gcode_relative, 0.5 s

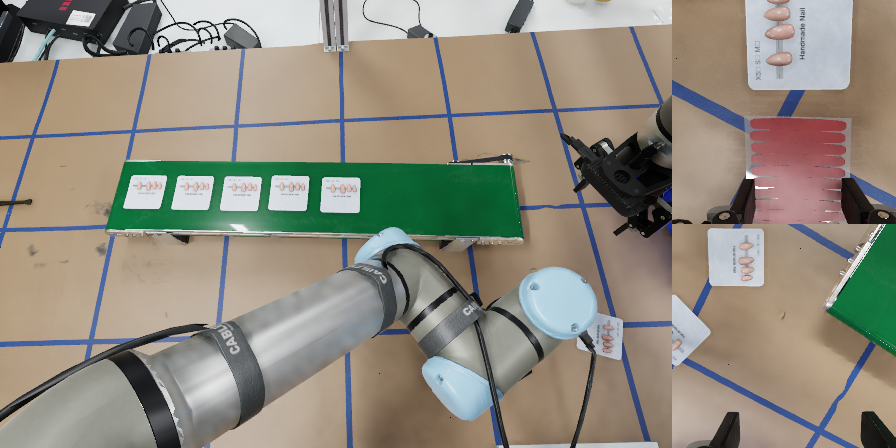R 464 -413 169, -1 1 -100, 88 48 0, 83. L 281 -231 36, 0 0 -100, -88 -47 0, 60. Camera 173 -22 811, 41 4 -91, -2 -100 -5

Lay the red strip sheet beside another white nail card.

T1 G91 G1 X0.0 Y0.0 Z0.0 A0.0 B0.0 C0.0 S82.7
T2 G91 G1 X0.2 Y-1.4 Z-10.1 A0.0 B0.0 C0.0 S49.0
